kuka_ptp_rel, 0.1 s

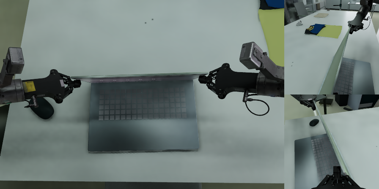R joints 81 75 -101 -106 66 1 38, 410 -126 221, 24 87 -44, 96 -27 1, 0. L joints -90 84 111 -104 -65 -1 -45, 398 212 211, 32 -83 -45, -93 -36 2, 0. Camera 138 4 864, 33 4 -94, 3 -100 -4

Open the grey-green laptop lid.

R: PTP_REL {A1 -0.11, A2 -0.74, A3 0.18, A4 1.00, A5 0.56, A6 -0.42, A7 -0.16}
L: PTP_REL {A1 5.06, A2 -0.29, A3 -5.37, A4 0.67, A5 -0.18, A6 -0.18, A7 0.31}
